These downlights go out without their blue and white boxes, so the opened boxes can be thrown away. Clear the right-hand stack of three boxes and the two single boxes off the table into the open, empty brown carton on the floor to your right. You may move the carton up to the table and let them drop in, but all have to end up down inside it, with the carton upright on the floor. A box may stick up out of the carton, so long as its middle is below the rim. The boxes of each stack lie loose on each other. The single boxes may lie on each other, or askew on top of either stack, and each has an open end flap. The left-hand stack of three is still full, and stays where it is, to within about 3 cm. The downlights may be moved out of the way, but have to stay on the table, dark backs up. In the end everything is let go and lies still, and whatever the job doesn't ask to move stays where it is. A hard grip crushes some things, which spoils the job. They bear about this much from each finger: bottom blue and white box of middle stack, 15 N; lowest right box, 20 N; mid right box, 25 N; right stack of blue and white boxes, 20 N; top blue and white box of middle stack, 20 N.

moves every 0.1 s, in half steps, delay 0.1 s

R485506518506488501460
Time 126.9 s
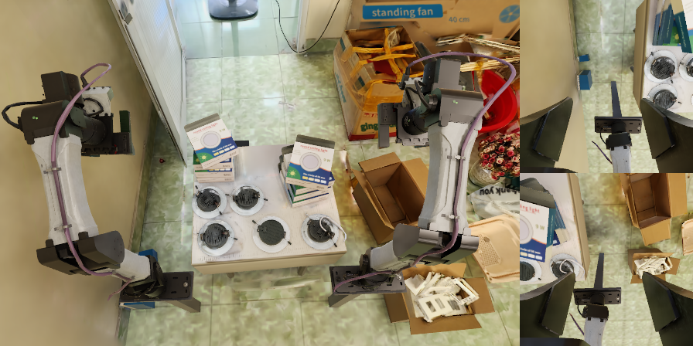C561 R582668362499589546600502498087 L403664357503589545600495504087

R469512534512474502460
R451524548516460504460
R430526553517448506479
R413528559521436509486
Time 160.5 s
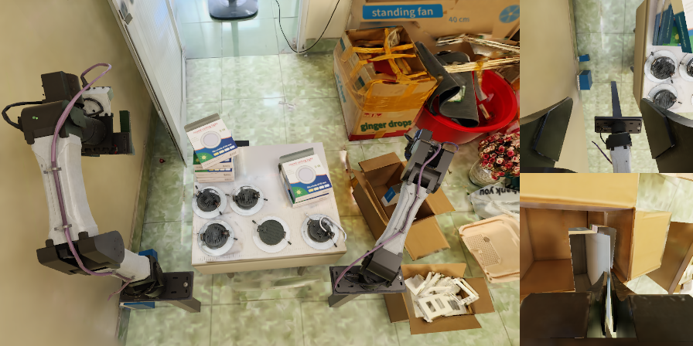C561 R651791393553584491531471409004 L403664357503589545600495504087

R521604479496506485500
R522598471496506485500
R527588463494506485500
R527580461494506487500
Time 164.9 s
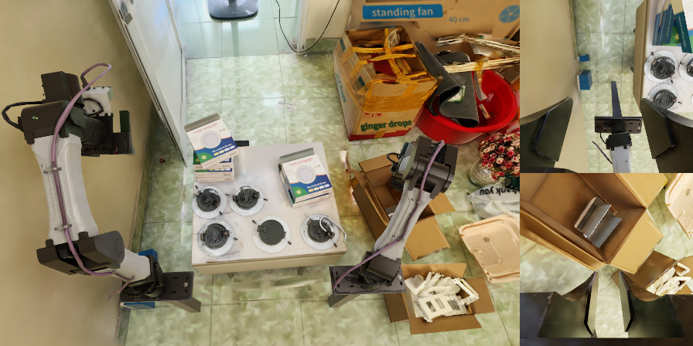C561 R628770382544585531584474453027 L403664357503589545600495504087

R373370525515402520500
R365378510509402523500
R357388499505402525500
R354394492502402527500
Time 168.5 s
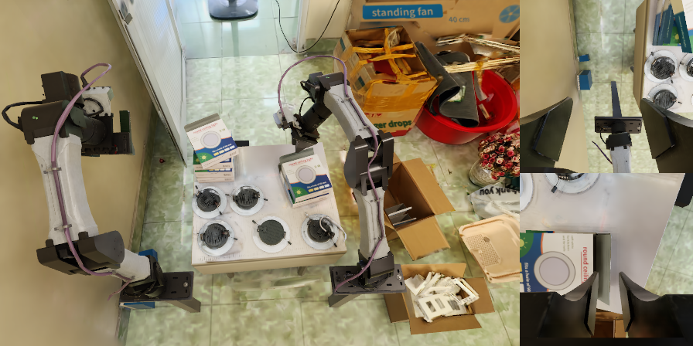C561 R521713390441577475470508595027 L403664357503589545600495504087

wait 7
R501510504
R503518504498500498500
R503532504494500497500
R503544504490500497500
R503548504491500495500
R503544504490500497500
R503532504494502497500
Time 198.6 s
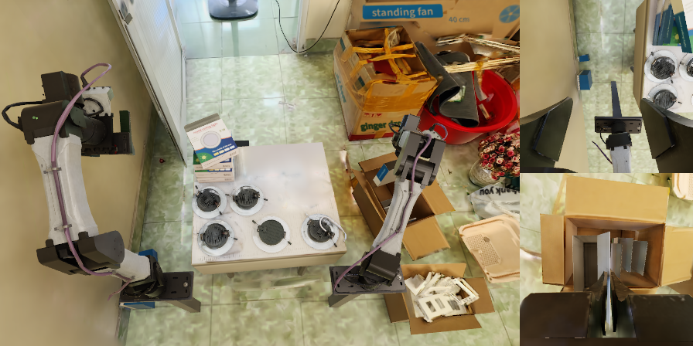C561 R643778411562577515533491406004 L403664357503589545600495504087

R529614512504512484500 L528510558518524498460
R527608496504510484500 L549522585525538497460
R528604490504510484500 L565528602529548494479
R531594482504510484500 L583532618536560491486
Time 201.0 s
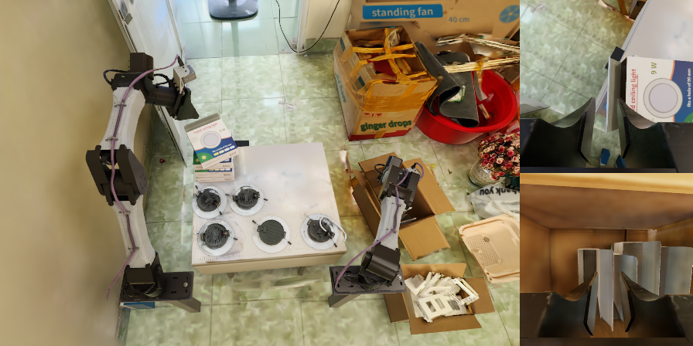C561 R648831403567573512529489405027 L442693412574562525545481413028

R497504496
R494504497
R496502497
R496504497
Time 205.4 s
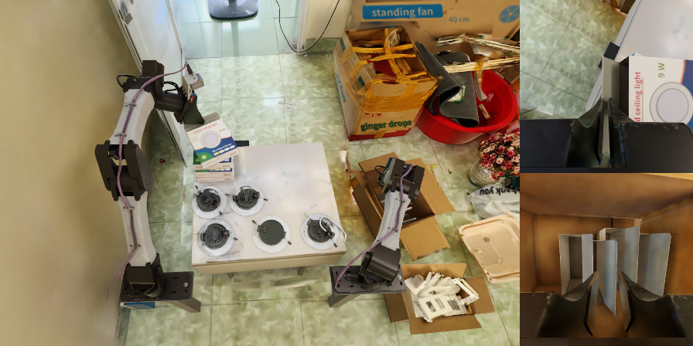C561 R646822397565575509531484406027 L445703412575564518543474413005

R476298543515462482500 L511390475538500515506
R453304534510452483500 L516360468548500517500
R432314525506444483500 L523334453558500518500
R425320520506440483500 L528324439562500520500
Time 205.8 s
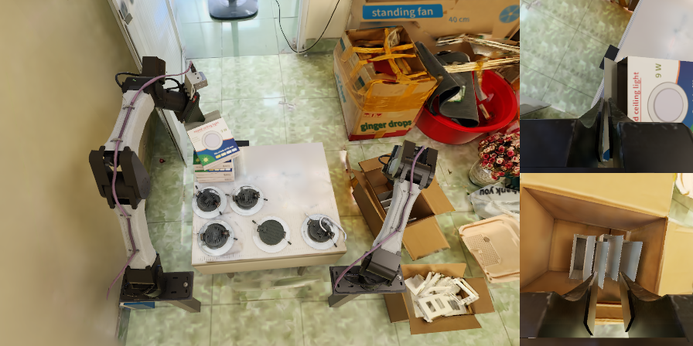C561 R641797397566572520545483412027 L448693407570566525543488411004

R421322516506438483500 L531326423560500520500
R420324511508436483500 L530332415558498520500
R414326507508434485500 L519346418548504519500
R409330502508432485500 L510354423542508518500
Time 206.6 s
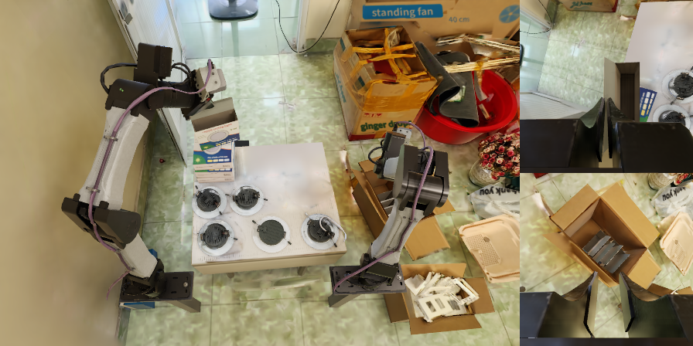C561 R612742393548563562587475458027 L467655383567563539521534408004

R384372464497426490540 L577474436526550518500
R378380461497424492540 L574486445524546515500
R371388456499420492531 L564486458522542513500
R367396452499420492509 L558484461521538509500
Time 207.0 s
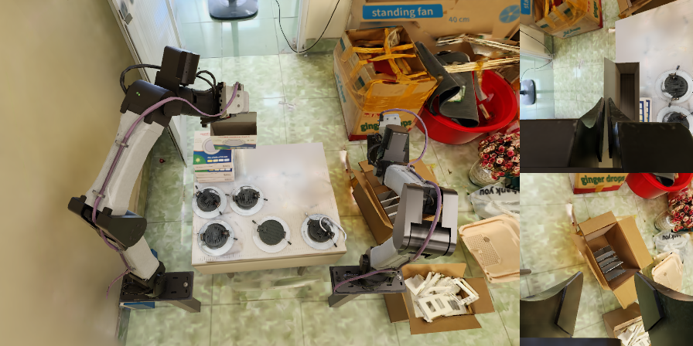C561 R598720390530557577594471485068 L479654375571565528497542409004

R359402451501418492505 L542482469519530507500
R355402454505416493500 L534482472518524504500
R350394460511414493500 L519480480514516502500
R346380463519414494500 L508480489510510499500
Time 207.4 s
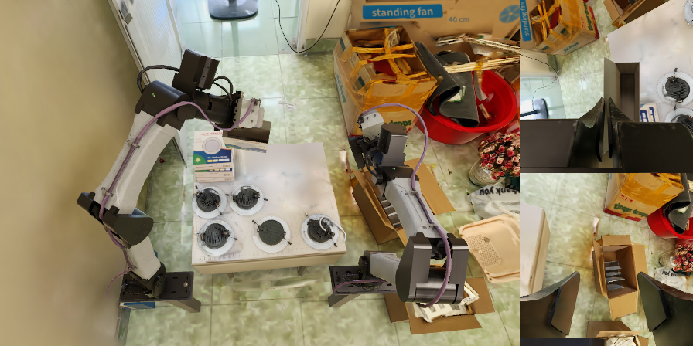C561 R578703384500554584592467521075 L487654371572566521481547414004

R338382460523412497500 L497480496508504499500
R334388457524412499500 L497480496506504497500
R333402453526414501500 L495480495506502497500
R329408451526414501500 L497480496506502497500
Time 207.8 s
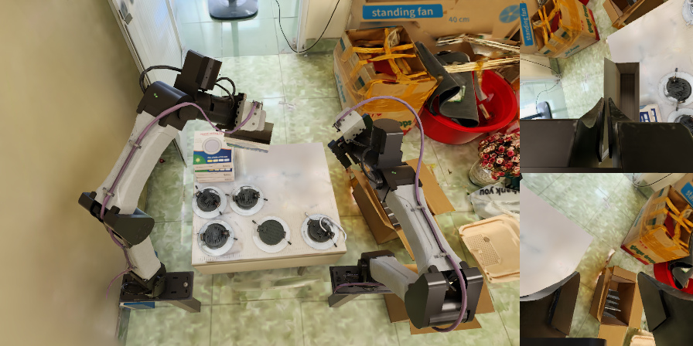C561 R554686379465545582575461553075 L488654371572566520479548415004

R337422452526420503500 L497480496504502497500
R345428453527424506500 L497482496
R366448460521436507500 L497486496
R381460470519444509500 L499494494
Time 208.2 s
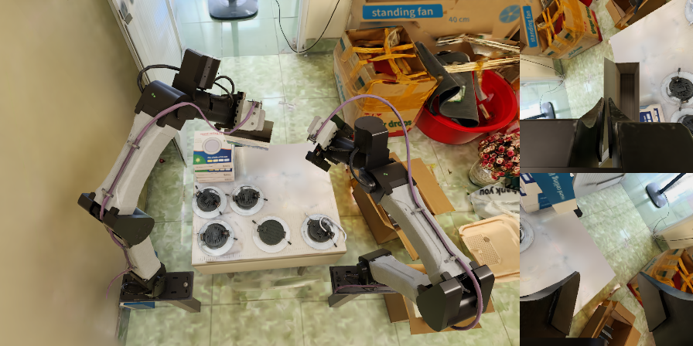C561 R528677371433539563546456577075 L488652371573565521479550416004

R406464481517458508500 L499496494
R423464486517466510500 L499496496
R448460493517478510500 L499496496
R466458497517484510500 L498496498
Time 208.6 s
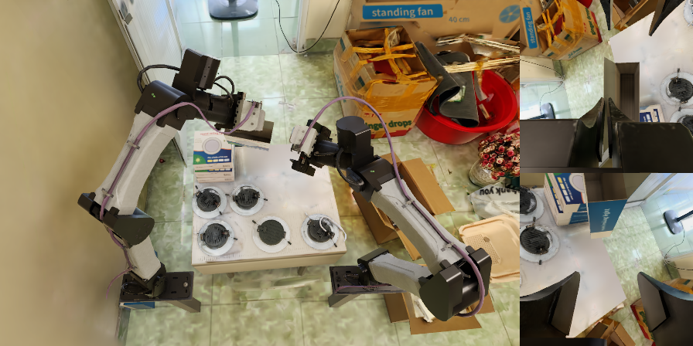C561 R518678368424539552534456583075 L488652370573565520479550416004

R478458501517490510500 L498496498
R480460501515490508500 L496496497
R480462501515492508500 L496496497
R482462502513492508500 L498496498
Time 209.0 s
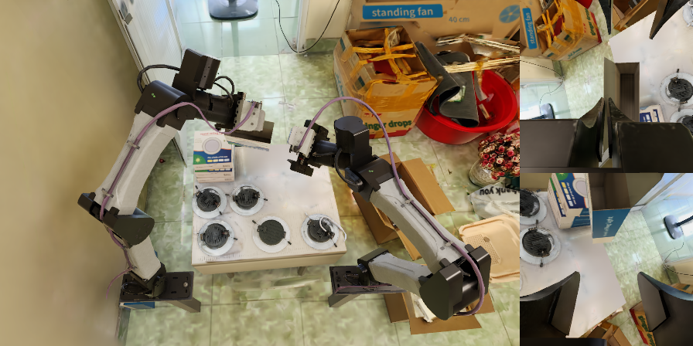C561 R516677368422537551533455583075 L488652370573565520478550416004

R484468502511492508500 L498496500
R490476503507496505500 L498498500
R494488501504498503500
hold
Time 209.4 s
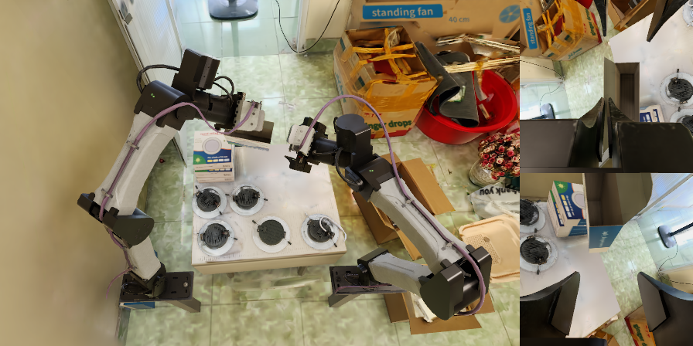C561 R514673368419532550532452582075 L488652370573565520479550416004

hold
R502504500
R502504500
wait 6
R488500498497492506500
R474498497494482511500
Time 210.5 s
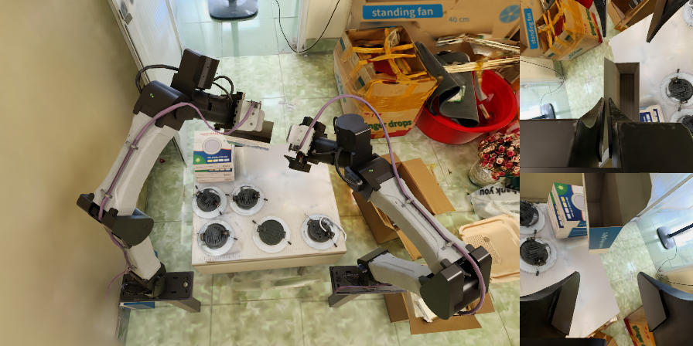C561 R514673368419532549531452582075 L488651370573565520479551416004

R464498501492476515500
R457494504489474519500
R450492513489476519500
R443492521487480518500
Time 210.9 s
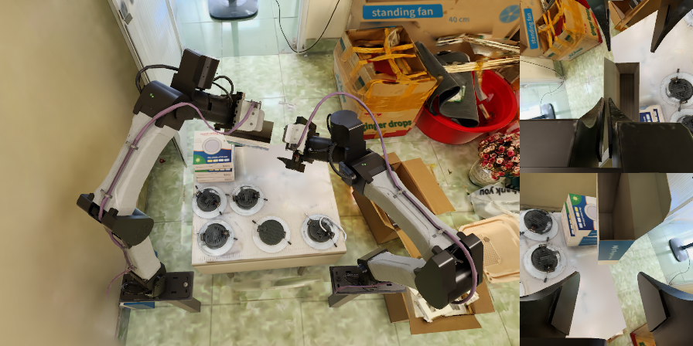C561 R508675369413530538523457587075 L488651370573565520479551416004

R439492522490486515500
R439494520490492511500
R444492509495494507485
R451490502497496506485
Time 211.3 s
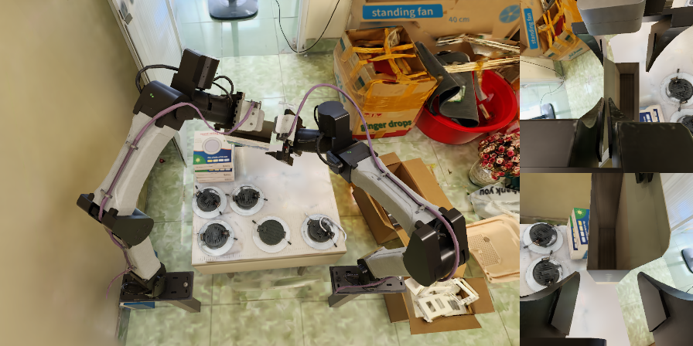C561 R498676373408527529518463591069 L488651370573565520479551416004

R471492502497500504465
R487494504498504502474
R497498508498506502484
R498498502 L503496504
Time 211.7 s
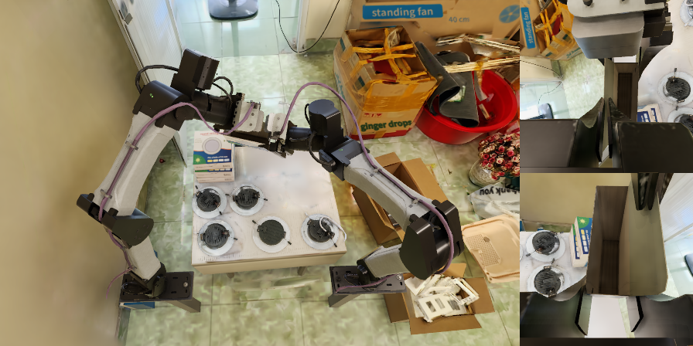C561 R495675373408526528517463591039 L488652369573566520478549416004

R498498502 L503496504
R498498502 L503496504
R498498502498502502506 L503496504504500499524
R498498502 L503496504504500499524
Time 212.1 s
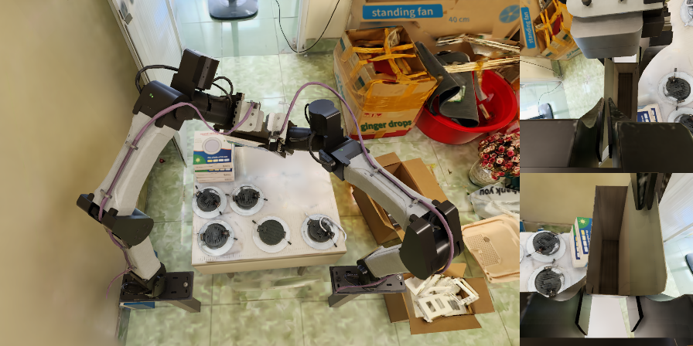C561 R495675373408526528518464591039 L488652369573565520478550416007

L502498502502500500515
R501500506
R501500506 L499502496
R501500504 L499502496
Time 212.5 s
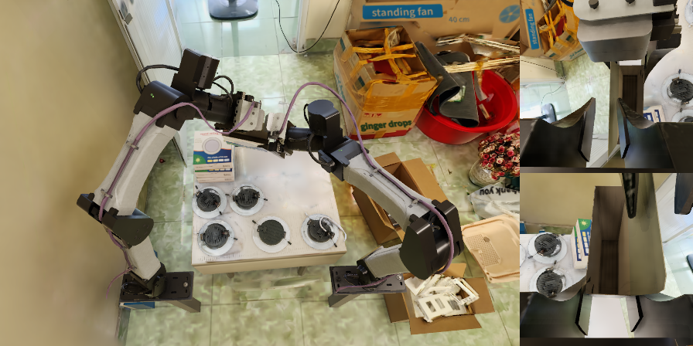C561 R494675373408526528518464592038 L488651370574564521479551417027

R502498502 L497502496
R502498502 L496502497
R502498502 L483496490
L470492484
L445484470
L426480462
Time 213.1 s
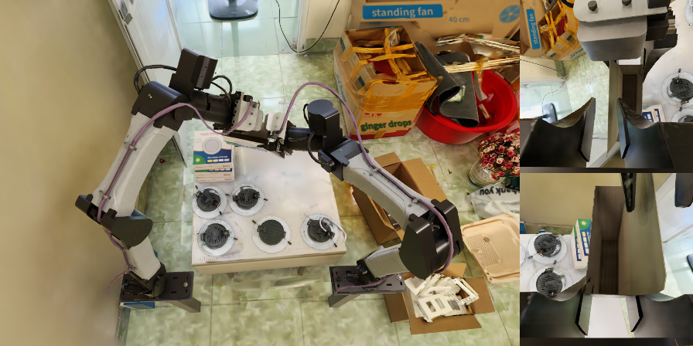C561 R494675373408526528518464592038 L485649369574564523480553417027

L422484453
L426490450492506501500
L442500454490508503500
L455508460488508502500
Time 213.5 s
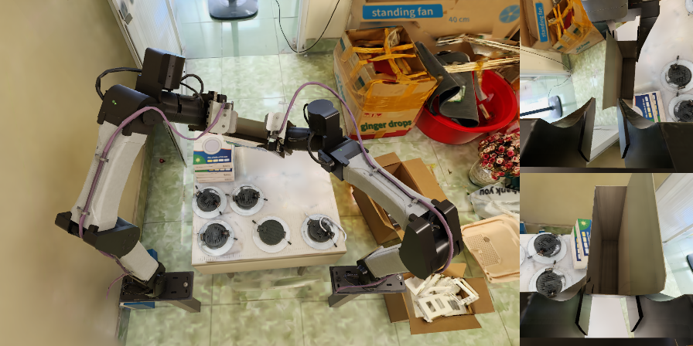C561 R494675373408526528518464592038 L474644365573563527482555418027

L478512469490508503500
L491510477492508501500
L498506482492508499500
L500506484492506499500
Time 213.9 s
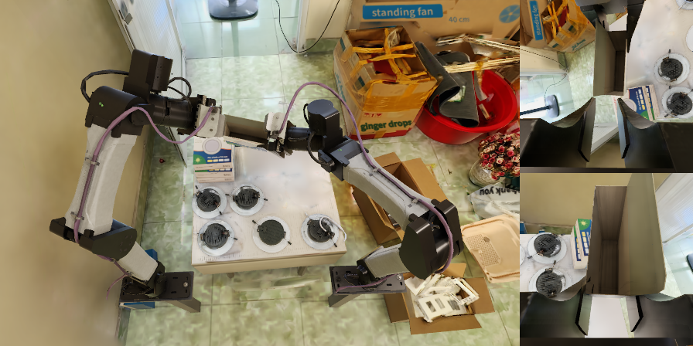C561 R494675373408526528518464592038 L469644362573564524481553418027

L500506488494504499500
L501504490494504499500
L501502492496504499500
L501502494
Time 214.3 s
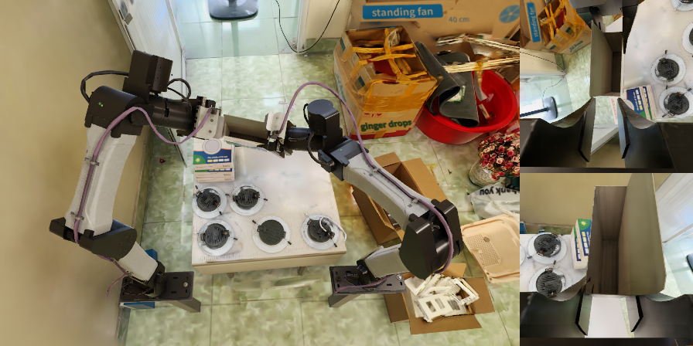C561 R494675373408526528518464592038 L469644361573565522479552417027

hold
hold
L502502502
L501502504
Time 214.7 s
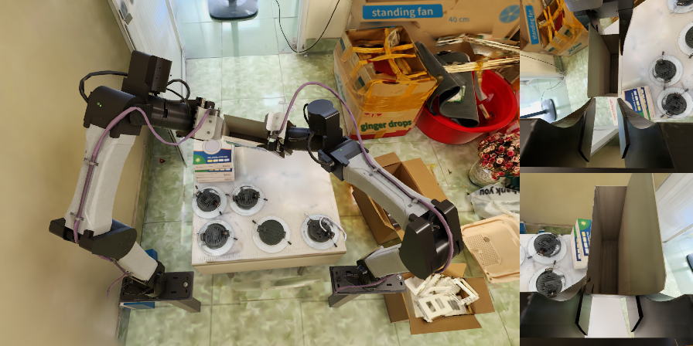C561 R494675373408526528518464592038 L469644360573565521479551417027

L501502504
L501504504
L501504504
L501504504
L501504504
R520502513498518498500 L501504504
R539504525494536497500 L499504504
R560506530492552497500
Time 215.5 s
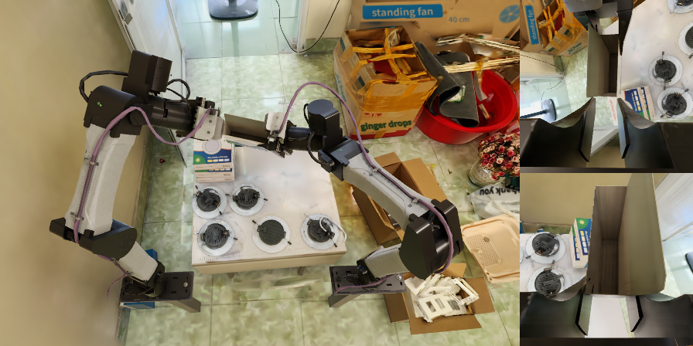C561 R495675374409527531521464591038 L469644361573565521478551417027

R577506527490560499500
R596510523488570500500
R609516527484578500500
R621524528482584502500
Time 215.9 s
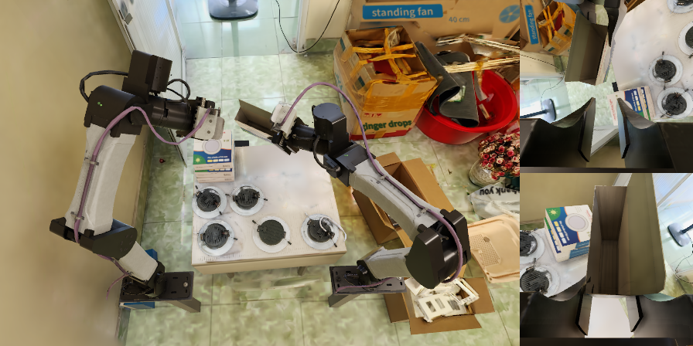C561 R504674379421527554545466583038 L469644361573565521479551417027

R631532530479590503500
R636540526479592503500
R638544525479592505500
R640546523481590508500
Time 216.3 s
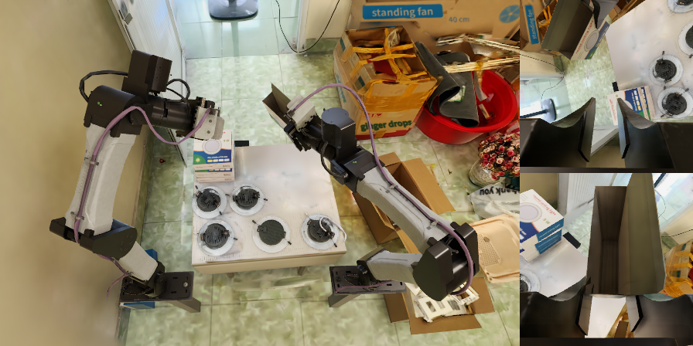C561 R521674385452530582578472556038 L469644361573565521479551417027

R643548519483590510500
R641550517485590510500
R637552516484590512500
R637562518486590512500
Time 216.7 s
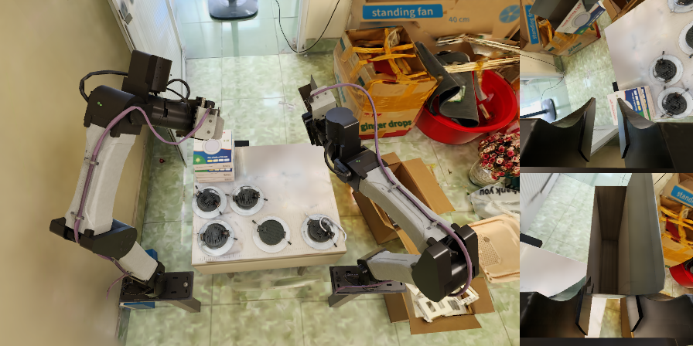C561 R537677390483532593594478524038 L469644361573565521479551417027

R638574523484588514500
R638578523488588515500
R638574523492588517500
R640576527495586520500
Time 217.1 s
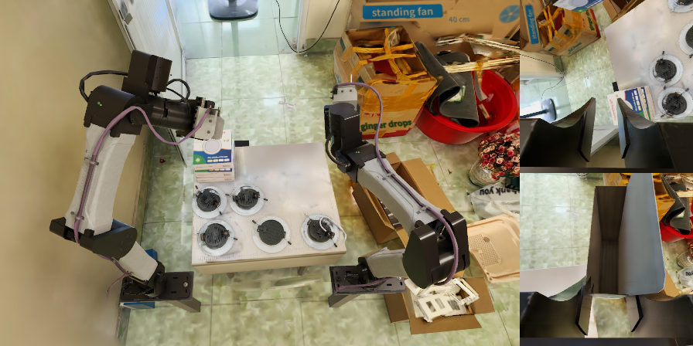C561 R559688396525539589597486479038 L469644361573565521479551417027

R639578531499584520500
R639590531502578518500
R633598532504574519500
R627606533508564517500
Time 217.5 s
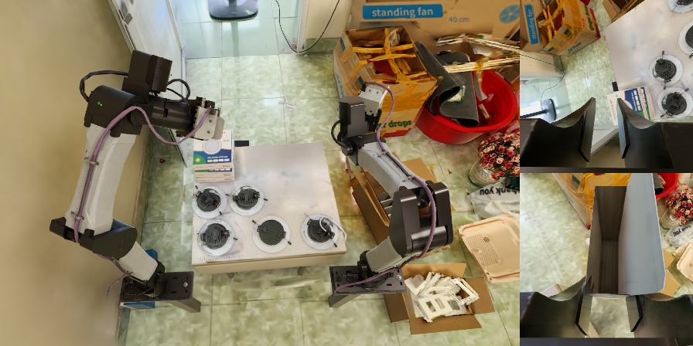C561 R578701402551544574584492446038 L469645361573565521478551417027

R620606536512558516500
R613612533512550514500
R607616533513544512500
R603624530513542510500
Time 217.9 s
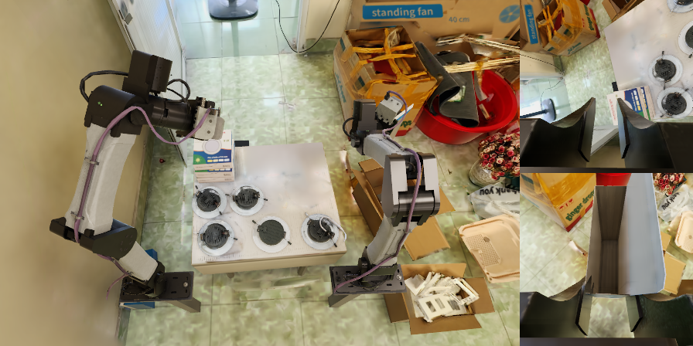C561 R598720408566549557566498425038 L469645361573565521478551417027

R603628526511540510500
R602632524511540510500
R600632520509540509500
R594632519509538507500
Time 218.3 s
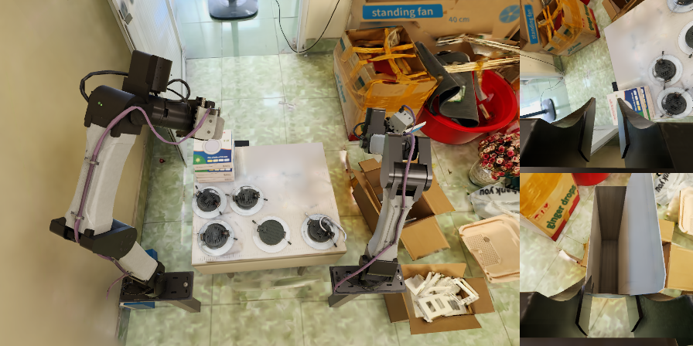C561 R616745413574552543548505412038 L469645361573565521478551417027

R589634514507536507500
R577634510505530505500
R568632507504526503500
R542634500498518502500
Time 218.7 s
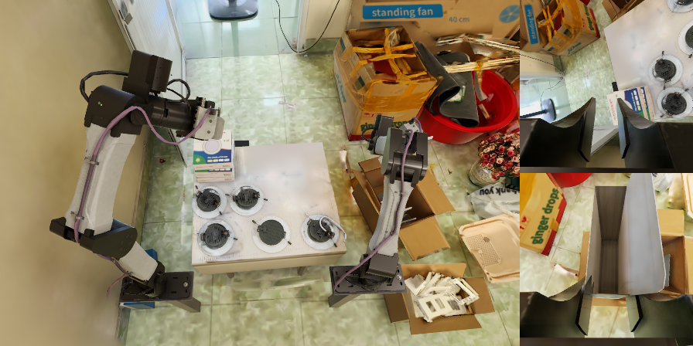C561 R628764418577554535535510407038 L469645361573565521478551417027

R519636494494512499500
R506634489490508499500
R502632482488506500500
R503622480488506498500
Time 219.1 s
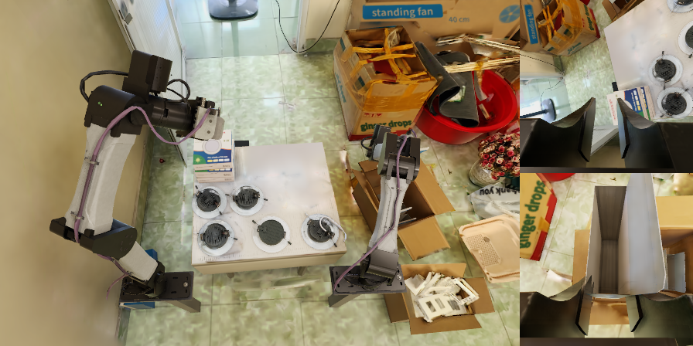C561 R632787421577555531531509405038 L469645361573565521478551417027

R500614482488506498500
R501606478490506499500
R502600472490506499500
R501594464490504499500
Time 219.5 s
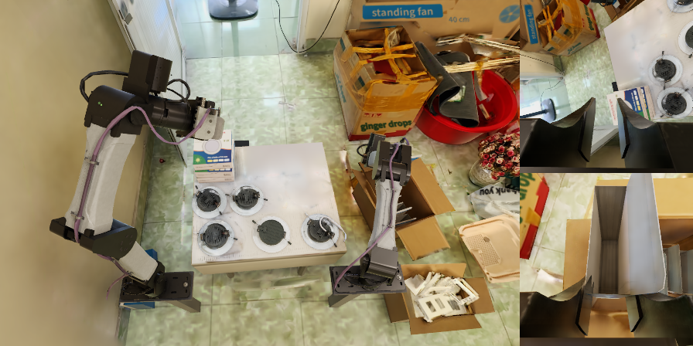C561 R633800422577556530531508405038 L469645361573565521478551417027

R501590462490504499500
R501584462490504499500
R501578464490504499500
R501568466490504499500
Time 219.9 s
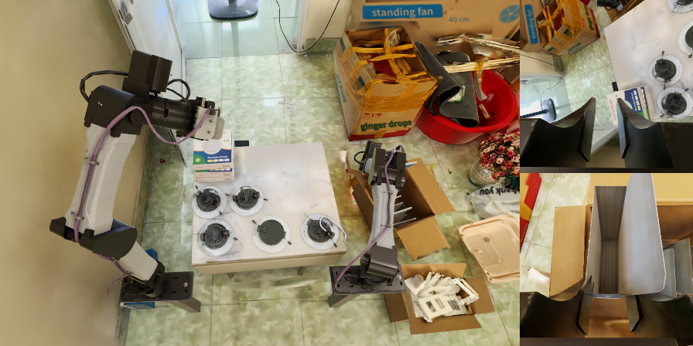C561 R632811421577556530531508405038 L469645361573565521478551417027

R499562464490504499500
R499548466490504499517
R499536466490504499517
R498528467490504499512
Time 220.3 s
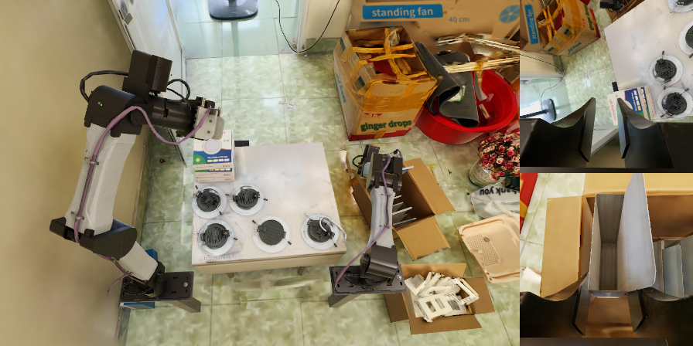C561 R632817421577556530531508405054 L469645361573565521478551417027

R498526467490504499500
R499526466490504499500
R499528466488504498500
R499528466488504498500
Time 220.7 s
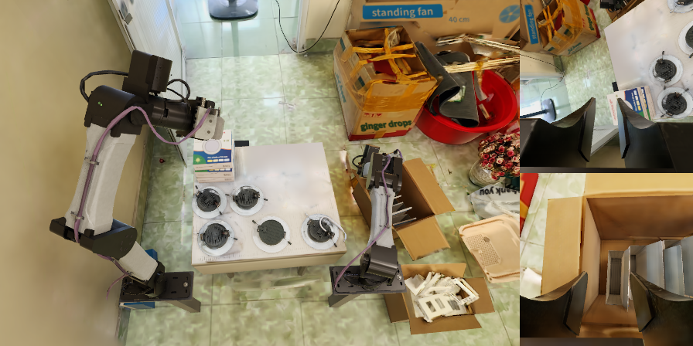C561 R632817421578556530531508405055 L469645361573565521478551417027

R498524469490502499500
R499514480492502499500
R500504488
R499502492
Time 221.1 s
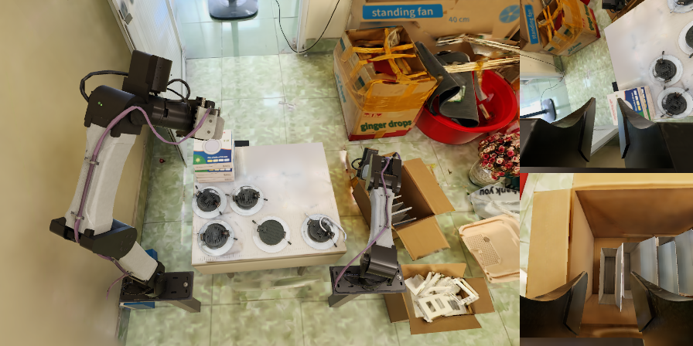C561 R632819418578556527529506405055 L469645361573565521478551417027

R499504492
R497504494
R497504494
R499502494
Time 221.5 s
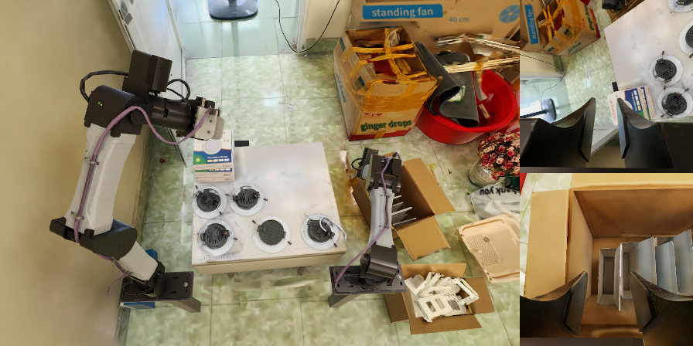C561 R632819417579556527529505404055 L469645361573565521478551417027

R499502496
hold
hold
hold
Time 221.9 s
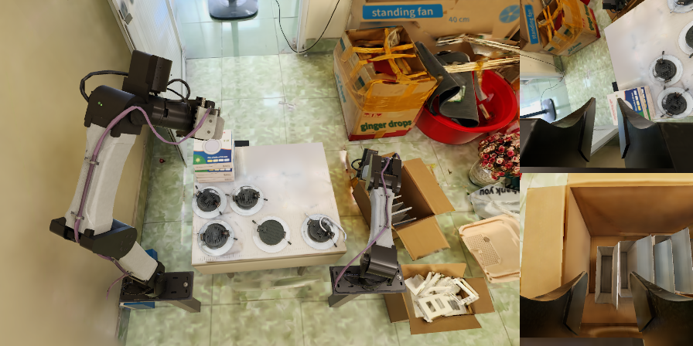C561 R632820416578556526529504404055 L469645361573565521478551417027

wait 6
R502476502
R502454500
R503416506
R509366538512500498500
